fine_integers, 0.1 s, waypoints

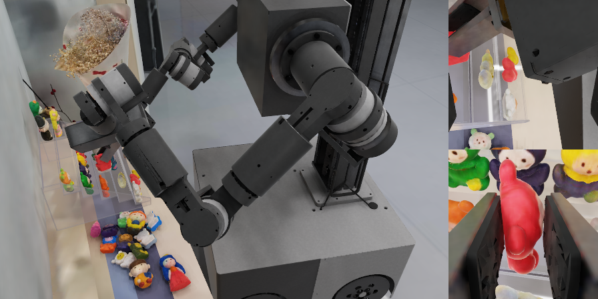R 541 19 146, 65 27 -71, 33 -94 -5, 16. L 485 97 248, -5 -69 -72, -98 -12 18, 56. Base. Head 0 55. Camera 385 915 829, -14 -78 -62, -98 18 0
54143,1910,14637,-27207,-4366,-10969,1586,48513,9744,24812,18920,-15646,5728,5613,0,0,0,-2,9591

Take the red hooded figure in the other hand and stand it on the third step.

54250,2424,13342,-27122,-4264,-10851,1254,48513,9680,24779,18912,-15665,5702,5636,-2,-1,9,-1,9558
